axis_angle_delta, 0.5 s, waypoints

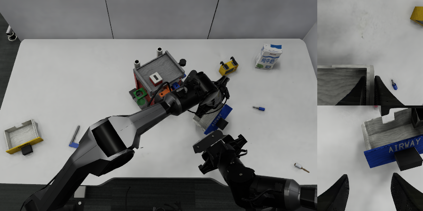R 201 -144 132, 66 9 -75, 53 -76 38, 48. L 353 -163 116, 31 -36 -88, 68 -56 47, 7. Camera -14 16 840, 43 1 -90, 2 -100 0

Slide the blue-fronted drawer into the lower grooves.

right position: 0.0 0.0 0.0; gripper: 4.8
left position: -2.0 1.4 -0.8; rotation: 0.71 -0.25 -0.66 10.3; gripper: 0.0
